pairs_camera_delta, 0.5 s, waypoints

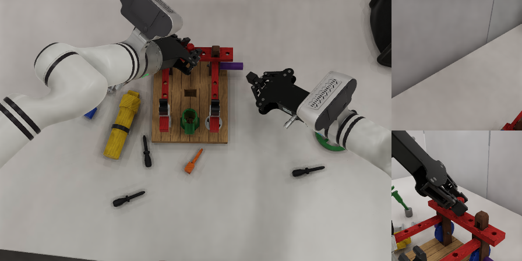R 103 -94 992, -68 -45 58, 66 -72 21, 0. L -12 -145 971, 47 -23 86, 70 69 -20, 23. Camera 1018, 0 -28 -96

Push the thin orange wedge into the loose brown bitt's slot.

R: position x=-12 y=+13 z=+8 rotation rx=-10.8 ry=-4.6 rz=+5.9 | L: position x=-9 y=+2 z=-24 grip=+1
